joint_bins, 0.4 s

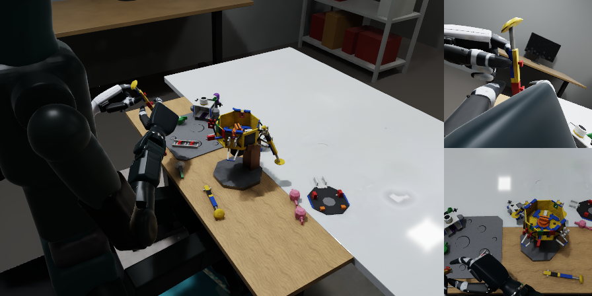R joints -20 4 50 -6 -38 9 -1, 306 214 181, 4 99 10, 92 -8 38, 34, tips -29 53 215, -22 103 208, -28 67 143, -46 80 131, -69 90 130. L joints 28 2 9 -35 27 -12 8, 287 224 211, 83 -53 16, 48 83 29, 12, tips 9 78 217, 2 112 213, 16 74 153, 34 84 140, 58 94 142. Camera -34 -789 747, 42 69 -58, 85 -52 -1

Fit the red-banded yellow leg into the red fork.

128 133 127 133 124 127 129 110 128 128 128 128 128 128 128 128 128 128 128 128 128 128 128 128 128 128 128 128 128 128 0 128 128 128 128 128 128 128 128 128 128 128 128 128 128 128
